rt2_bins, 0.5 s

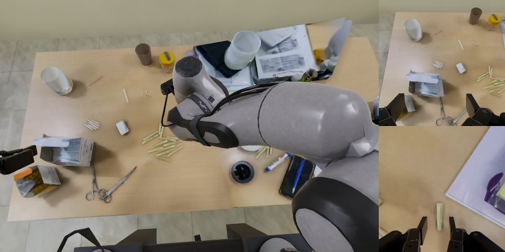R 539 -23 37, 1 1 -100, 49 -87 0, 36. L 347 364 388, 49 -1 -87, 0 -100 1, 88. Camera 235 -11 839, 31 -2 -95, -6 -100 0

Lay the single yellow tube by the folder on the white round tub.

0 128 127 128 128 128 128 151 128 128 128 128 128 128 0
